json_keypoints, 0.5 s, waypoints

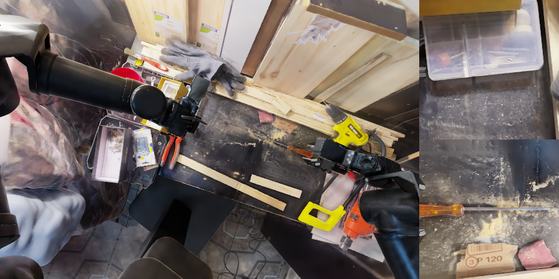R 470 -162 68, -8 28 -96, 96 28 0, 40. L 297 228 32, 0 0 -100, 22 -98 0, 0. Camera 291 137 718, 1 0 -100, 61 -79 1
{"right": {"points": [480.2, -195.6, 182.7, 441.7, -170.6, 67.9, 499.0, -154.0, 67.8]}, "left": {"points": [297.2, 227.3, 152.0, 299.5, 218.1, 31.9, 295.1, 237.6, 32.0]}}

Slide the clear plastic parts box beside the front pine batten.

{"right": {"points": [480.0, -195.7, 182.7, 441.5, -170.4, 67.9, 499.0, -153.9, 67.9]}, "left": {"points": [313.0, 222.4, 145.0, 315.6, 212.8, 25.0, 309.3, 231.8, 25.0]}}
